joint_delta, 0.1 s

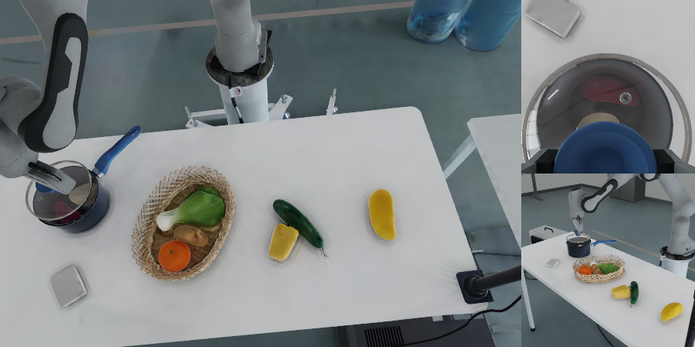R joints -25 36 2 -92 -1 128 31, 636 -272 159, -1 0 -100, -14 -99 0, 61. Camera 836 356 895, -42 -16 -89, -26 96 -5

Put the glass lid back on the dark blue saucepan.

R503494500496499500504495
